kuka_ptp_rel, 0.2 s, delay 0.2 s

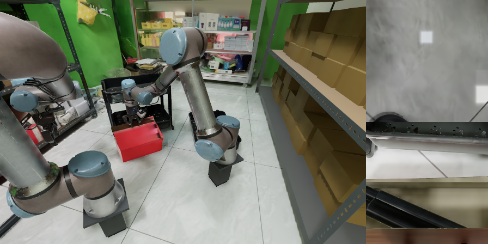R joints 117 -65 109 -142 -94 206, 476 70 230, 13 0 -99, 3 -100 0, 42. L joints 97 -97 129 -121 -91 -82, 360 476 321, 0 -1 -100, -100 0 0, 87. Camera -499 191 835, 76 -38 -53, -44 -90 0

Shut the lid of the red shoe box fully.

R: PTP_REL {A1 -0.42, A2 1.60, A3 -1.17, A4 0.16, A5 0.35, A6 -0.36}
R: GRIP(41.8)
L: GRIP(87.5)
